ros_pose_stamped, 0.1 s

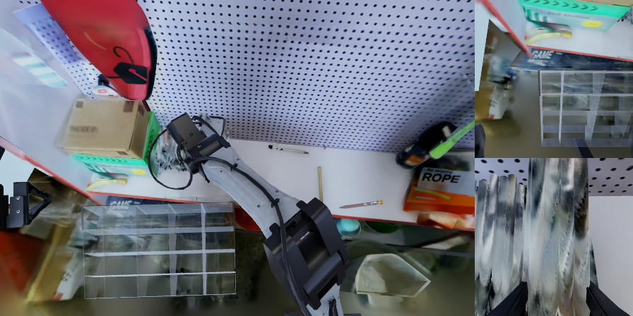R 461 24 109, 58 -6 -82, -14 -99 -2, 39. L 266 358 297, 45 -1 -89, 0 -100 1, 98. Camera 108 -30 706, 48 -2 -88, -5 -100 0
right_pose: {position: {x: 0.4614, y: 0.0235, z: 0.1093}, orientation: {x: 0.950, y: -0.069, z: 0.304, w: 0.010}}
right_gripper: {position: 0.0390}
left_pose: {position: {x: 0.2660, y: 0.3583, z: 0.2972}, orientation: {x: 0.973, y: 0.004, z: 0.229, w: 0.006}}
left_gripper: {position: 0.0982}

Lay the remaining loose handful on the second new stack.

right_pose: {position: {x: 0.4627, y: 0.0229, z: 0.0770}, orientation: {x: 0.952, y: -0.072, z: 0.296, w: 0.025}}
right_gripper: {position: 0.0000}
left_pose: {position: {x: 0.2660, y: 0.3581, z: 0.2973}, orientation: {x: 0.973, y: 0.003, z: 0.230, w: 0.006}}
